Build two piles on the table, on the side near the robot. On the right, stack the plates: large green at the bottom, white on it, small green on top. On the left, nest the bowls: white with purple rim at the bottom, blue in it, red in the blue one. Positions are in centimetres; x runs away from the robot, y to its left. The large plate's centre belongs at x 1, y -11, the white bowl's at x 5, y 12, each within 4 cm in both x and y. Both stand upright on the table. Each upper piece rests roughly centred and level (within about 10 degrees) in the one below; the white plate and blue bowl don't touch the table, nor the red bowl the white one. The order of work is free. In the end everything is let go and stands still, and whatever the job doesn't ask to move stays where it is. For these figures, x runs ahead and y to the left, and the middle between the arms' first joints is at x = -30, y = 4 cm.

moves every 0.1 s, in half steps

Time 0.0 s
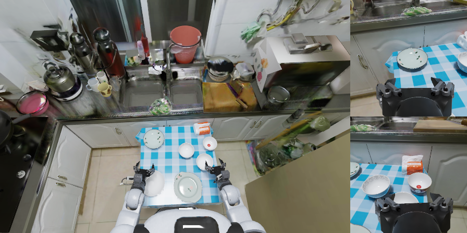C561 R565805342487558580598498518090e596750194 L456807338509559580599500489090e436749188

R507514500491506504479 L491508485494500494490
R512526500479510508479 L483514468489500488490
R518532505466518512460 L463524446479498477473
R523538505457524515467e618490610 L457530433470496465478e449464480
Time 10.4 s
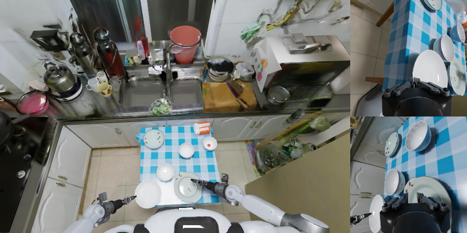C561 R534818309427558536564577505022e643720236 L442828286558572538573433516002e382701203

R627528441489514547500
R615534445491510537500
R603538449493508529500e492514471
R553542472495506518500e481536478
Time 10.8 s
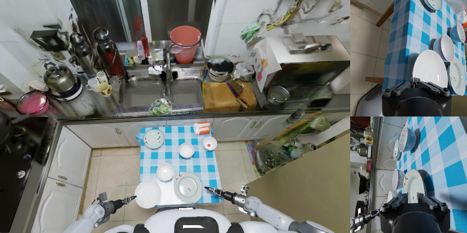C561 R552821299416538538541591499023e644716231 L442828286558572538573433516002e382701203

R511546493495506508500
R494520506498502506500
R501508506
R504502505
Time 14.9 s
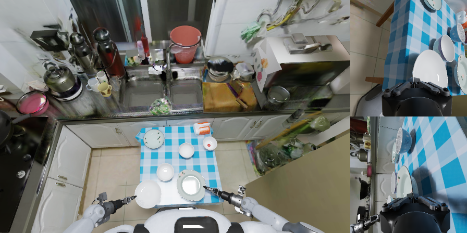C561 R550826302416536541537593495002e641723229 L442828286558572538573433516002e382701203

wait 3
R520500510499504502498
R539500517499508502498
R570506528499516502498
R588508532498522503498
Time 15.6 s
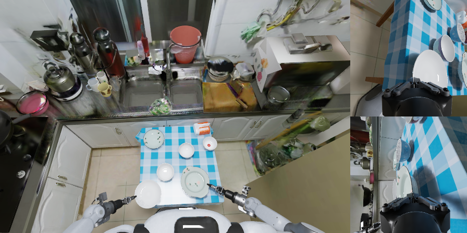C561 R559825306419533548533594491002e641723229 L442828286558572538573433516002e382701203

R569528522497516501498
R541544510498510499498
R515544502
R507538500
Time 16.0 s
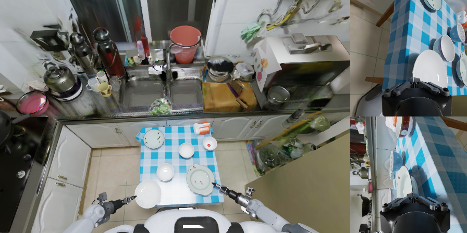C561 R566832309422533553532594488002e639726228 L442828286558572538573433516002e382701203

R504520500
R503508499
hold
hold
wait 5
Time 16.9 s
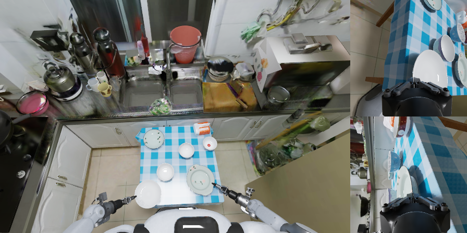C561 R567833309422534553532594488002e638728229 L442828286558572538573433516002e382700203

R500500500500500500515 L510486492
R500500500500500500515 L521470482
R519496493500500500511 L545454474
R537490486 L565446472
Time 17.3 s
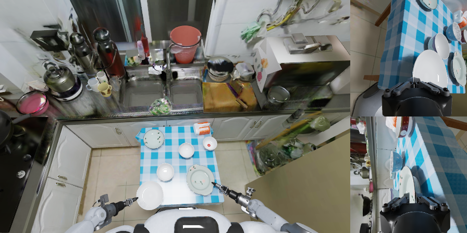C561 R568831308422532553531594489016e639726229 L448822283557573538573434517002e381696202

R557482481496502495500 L597454485
R558474482495502492500 L617468503
R540470530488504481500 L628478519
R525470580480508471500 L628486529e545602474
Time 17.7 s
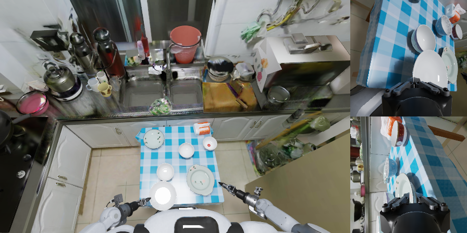C561 R579828311428545553541589480016e644716229 L470817283557573537574435517002e385704199

R505458619479510463507 L625492534e556616479
R499466629474510455507 L625494539
R488464625475510458507 L623498542
R491470582487506473500e493520519 L576498526
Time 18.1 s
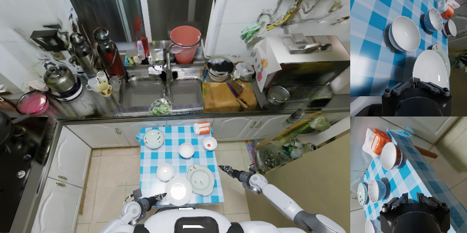C561 R580822335450573547563568462023e647710236 L493817290558573538573434517002e397726197

R491476577487506473500e480544528 L573498527
R505496553483506475500 L544506516
R492468595487508473500 L573502527e539558532
R514486613472512454500 L589514542e560578547
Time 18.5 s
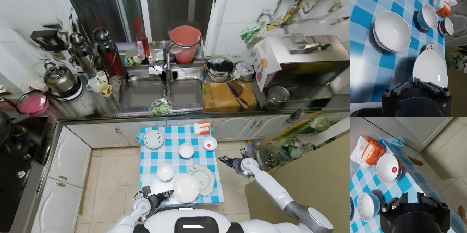C561 R582821350472589537574544449024e641720246 L506819295557573538573434517002e406738201

R494476636478510460500 L612514559
R501486629482510465500 L604522563
R507520571486508477500 L586534559
R506540528492506486500 L574542551
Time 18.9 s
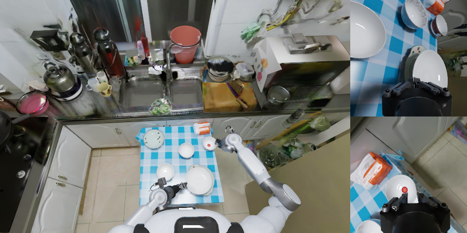C561 R580819371493596528578523441024e626732269 L526823307558572538572433516002e422753212

R517538496492504490500e476518511 L540554530e531526548
R505516496 L514558511e506510535
R508504498 L497550501
R509506494 L497536498
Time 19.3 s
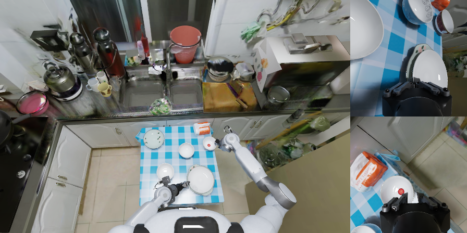C561 R580822371495596526578520440024e623734270 L530832310558572538573433516002e426756218

R508506495 L499516502
R508506495 L500506500
R505504496 L498504499
R502502497 L498504499
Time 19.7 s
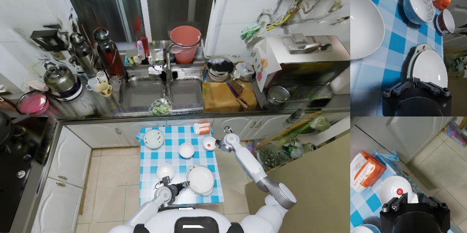C561 R581823370495597526577520440024e623734270 L530834310558572538572433516002e426756218

L498504499
L498504499
L498504499
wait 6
R497516501 L498502499499500502514
R493532503 L498502499499500502509
R491540499 L488486497500500500506
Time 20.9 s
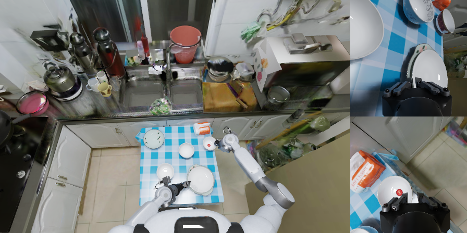C561 R580826371496596526578520440024e622735270 L530833310558572538573433516010e426756218

R493540500 L473472495
R497524501 L457450504498496499500
R498508499 L451432514498492499500
L428434547498488499505e450474511
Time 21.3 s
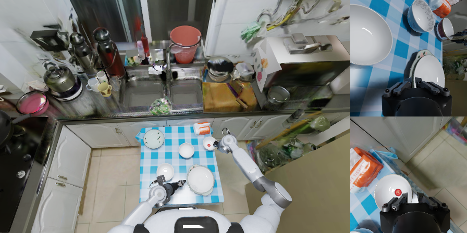C561 R580830371496597525577519440024e620736271 L520825311556573538572434521011e419753216

L410444571498486496505e447472528
L392460593498482499507
L395470592497480498505
L393484591495478497506
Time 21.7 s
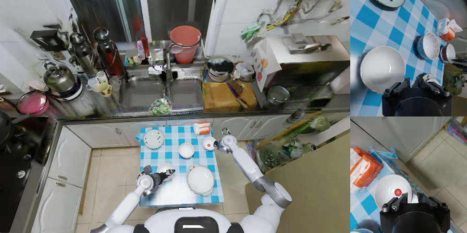C561 R580830371496597525577519440024e620736271 L500818327553573542567433532018e411748221

L388494590494478498500e468480539
L388502590494478498506e469480545
L387506592494476498505
L391510587492476497505
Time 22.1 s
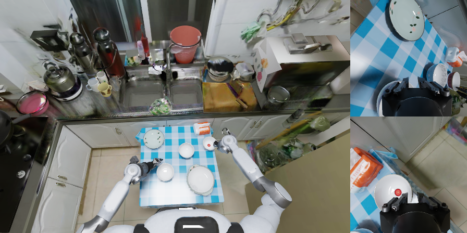C561 R580830371496597525577519440024e620736271 L479819344548575546559434546024e406746229

L390510589494478498500
L388512590494480498500e484484556
L390512589494480498500e482482562
L398520582496484500500
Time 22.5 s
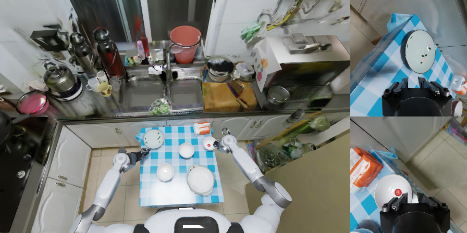C561 R580830371496597525577519440024e620736271 L457822362542576549551435557026e405744240

L417526575497486498500
L456534550497490498500
L489538529497494498500e504496538
L506524509e496492521
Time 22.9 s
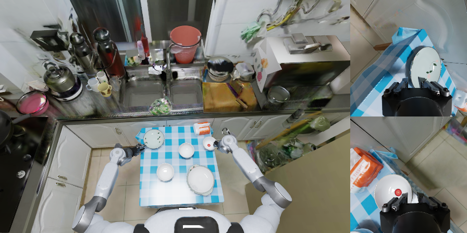C561 R580830371496597525577519440024e620736271 L449829370541577550546436561026e406744248

Re506492502 L498506503
Re506492502 L498496503
R504500500 L501496503
L501496503
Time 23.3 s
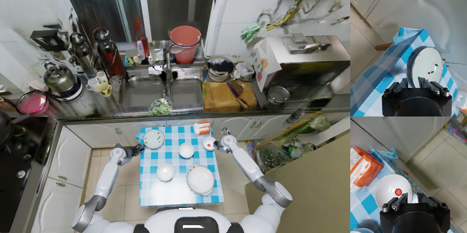C561 R580830371496597525578519440024e620735272 L449829371540577550546436561026e406743249

L501496503
L501496503
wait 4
R500500500500500500475
R500500500500500500475
R500500500500500500486
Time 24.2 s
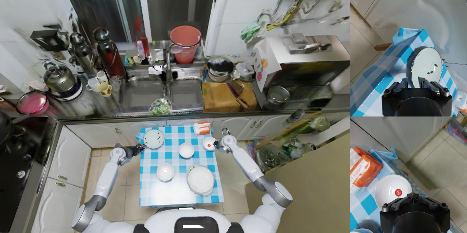C561 R580831371496597525578519440002e621735272 L449829371540577550546436561026e406743249

hold
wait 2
R498478499
R496454500
R483444504502496501498
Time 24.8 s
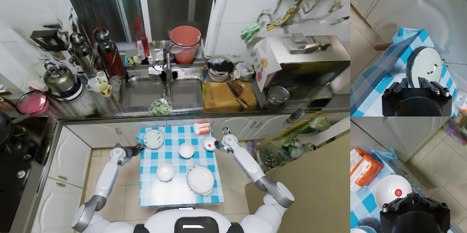C561 R580826370496597525578518440002e622734271 L449829371540577550546436561026e406743249

R470446502503494502498
R479468499
R492486502
R501496503
